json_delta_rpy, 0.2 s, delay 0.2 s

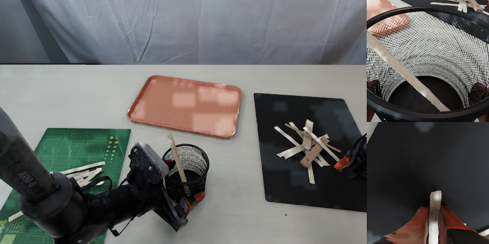R 304 -368 19, 28 19 -94, -54 84 1, 6. L 256 -7 36, 56 -72 -42, -79 -61 0, 86. Camera -12 -14 483, 70 1 -72, 0 -100 -1

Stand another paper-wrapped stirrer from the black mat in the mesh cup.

{"right": {"position": {"x": 7.3, "y": 3.6, "z": 35.9}, "rotation": {"roll": -6.5, "pitch": 6.7, "yaw": 9.9}, "grip": 0.00}, "left": {"grip": 0.79}}
